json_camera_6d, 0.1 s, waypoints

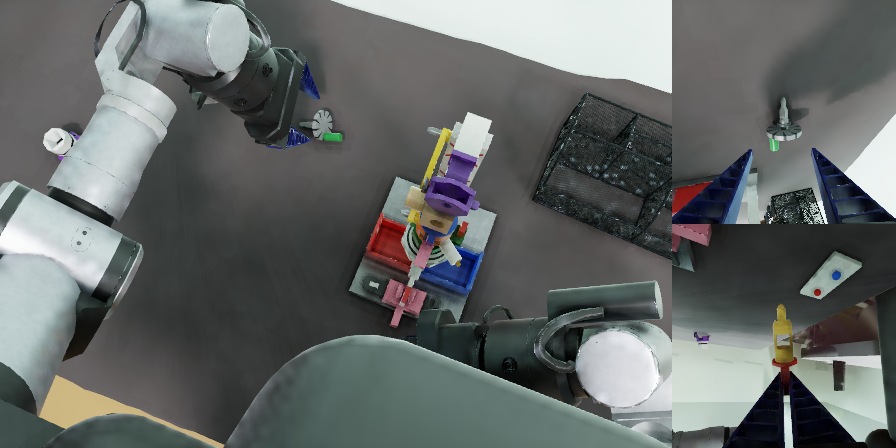R 31 168 752, -79 15 59, 5 98 -19, 8. L -39 -150 929, 38 16 91, 21 -97 8, 61. Camera 892, 0 -33 -95
{"right": {"position": [0.031, 0.168, 0.752], "rotation": [0.607, 0.125, 0.785, 0.046, 0.980, -0.192], "gripper": 0.008}, "left": {"position": [-0.039, -0.150, 0.929], "rotation": [-0.899, -0.163, 0.407, 0.214, -0.974, 0.081], "gripper": 0.061}}

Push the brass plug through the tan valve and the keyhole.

{"right": {"position": [0.027, 0.148, 0.741], "rotation": [0.516, -0.082, 0.853, 0.062, 0.996, 0.059], "gripper": 0.000}, "left": {"position": [-0.039, -0.150, 0.929], "rotation": [-0.894, -0.167, 0.415, 0.217, -0.973, 0.078], "gripper": 0.061}}
